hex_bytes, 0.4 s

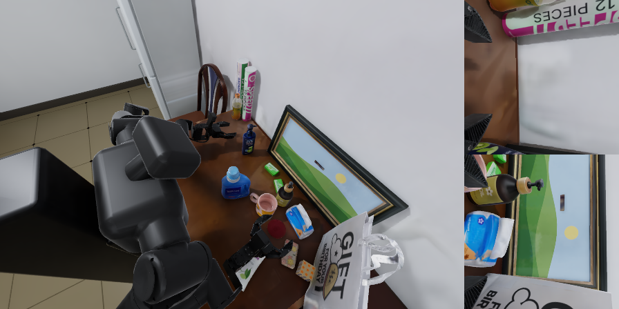R 212 759 205, 78 28 56, 58 1 -82, 108. L 11 843 838, 85 31 42, 44 0 -90, 92. Camera 949, 0 80 60, 100 0 0

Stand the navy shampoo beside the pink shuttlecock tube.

800800800800800800000807A4F70670483584F24C
